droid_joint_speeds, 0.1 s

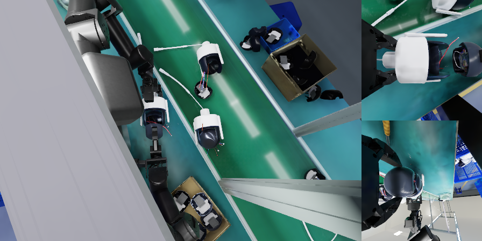R joints -39 -43 122 -100 58 15 -21, 109 36 100, 14 91 -40, 14 38 91, 101. L joints -7 69 -69 -123 -15 36 -34, 140 230 49, -4 -21 -98, -98 19 0, 61. Camera 183 -213 1206, 6 23 -97, 97 -26 0

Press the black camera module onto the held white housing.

[0.02, 0.09, -0.01, 0.05, -0.02, 0.02, 0.02, 0.41, 0.00, 0.00, 0.00, 0.00, 0.00, 0.00, 0.00, 0.80]
